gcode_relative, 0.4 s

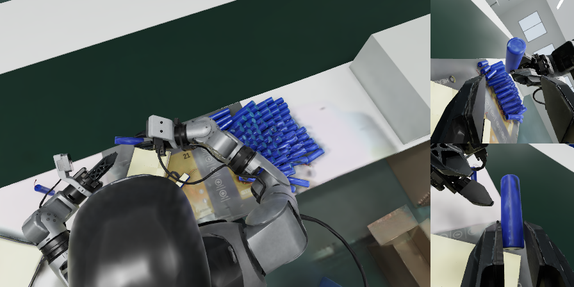R 317 39 140, 32 91 -26, 95 -31 10, 18. L 300 106 141, 48 -88 1, -43 -22 87, 49. Camera 8 -55 764, 35 -12 -93, -36 -93 -2

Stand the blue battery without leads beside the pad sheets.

T1 G91 G1 X0.2 Y0.1 Z-0.1 A0.0 B0.0 C0.0 S0.0
T2 G91 G1 X0.2 Y-0.4 Z0.2 A0.0 B0.0 C0.0 S50.4
